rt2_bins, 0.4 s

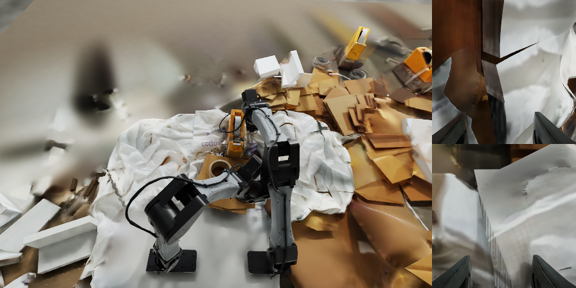R 546 -176 108, 39 -41 -83, -4 -90 43, 47. L 217 -173 96, -1 -70 -72, 1 -72 70, 50. Camera -93 41 916, 55 -1 -83, 2 -100 2

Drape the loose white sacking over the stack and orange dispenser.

0 131 126 124 128 119 132 135 128 125 125 125 128 128 126
